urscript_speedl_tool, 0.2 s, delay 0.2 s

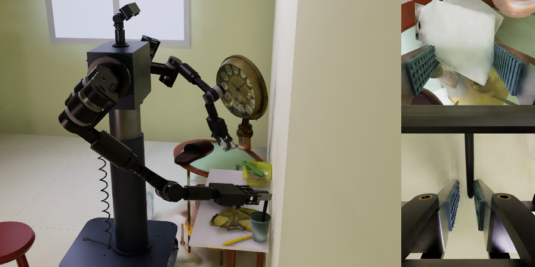R 225 725 1357, 88 24 40, -42 2 91, 17. L 131 882 2226, 28 87 41, 73 8 -68, 57. Camera 909, 0 34 94, 100 0 0

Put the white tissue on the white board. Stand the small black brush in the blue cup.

speedl(in_tool([-0.051, 0.008, -0.015, 0.00, 0.02, -0.01]), a=5) # right
rq_move(202) # right
speedl(in_tool([0.000, -0.025, -0.037, 0.00, 0.00, 0.00]), a=5) # left
rq_move(93) # left
